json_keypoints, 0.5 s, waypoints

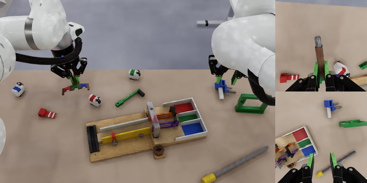R 510 -229 225, 9 -3 -100, -17 -99 1, 40. L 644 272 76, -9 -11 -99, 17 -98 10, 14. Camera -13 47 836, 62 -1 -79, -2 -100 0
{"right": {"points": [499.2, -225.8, 344.5, 515.0, -199.5, 224.7, 505.0, -258.6, 225.4]}, "left": {"points": [654.8, 285.8, 194.9, 647.4, 255.2, 77.8, 641.6, 288.9, 74.4]}}

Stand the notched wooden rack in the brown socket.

{"right": {"points": [436.0, -174.4, 364.3, 459.7, -153.6, 245.6, 490.7, -194.0, 256.1]}, "left": {"points": [595.6, 212.7, 247.0, 574.8, 161.6, 140.0, 562.7, 177.2, 136.8]}}
